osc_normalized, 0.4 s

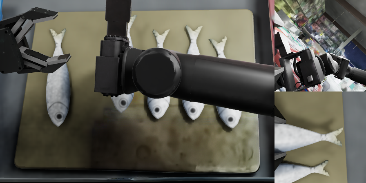R 455 115 862, 37 5 -93, -4 -100 -7, 52. L 434 204 1052, 14 -99 10, -71 -17 -68, 73. Camera 153 -2 1624, 30 11 -95, 3 -99 -10

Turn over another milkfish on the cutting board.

[0.001, 0.011, -0.123, -0.095, -0.049, 0.036, 0.13, 0.000, 0.000, 0.000, 0.000, 0.000, 0.000, -0.37]
